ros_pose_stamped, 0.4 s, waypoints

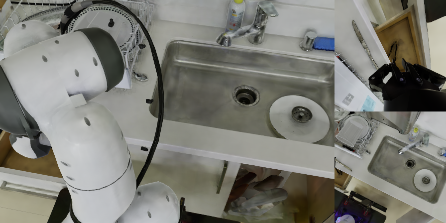R 332 363 176, 19 5 -98, -90 41 -16, 30. Camera -194 -134 1155, 57 11 -81, 18 -98 0
pose: {position: {x: 0.3319, y: 0.3629, z: 0.1756}, orientation: {x: -0.542, y: 0.834, z: -0.032, w: 0.096}}
gripper: {position: 0.0299}

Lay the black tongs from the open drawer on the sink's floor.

pose: {position: {x: 0.3130, y: 0.3784, z: 0.0903}, orientation: {x: -0.423, y: 0.893, z: -0.087, w: 0.129}}
